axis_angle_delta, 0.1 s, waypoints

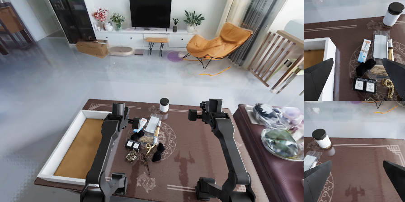R 357 -231 295, 77 0 -63, -2 -100 -2, 86. L 314 221 259, 68 -2 -73, -10 -99 -7, 86. Camera -128 35 888, 70 5 -72, 5 -100 -1

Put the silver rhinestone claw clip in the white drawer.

right position: 0.0 0.0 0.0; rotation: -0.53 -0.73 0.43 0.1
left position: -9.5 -1.4 -10.3; rotation: 0.25 0.69 -0.68 33.2
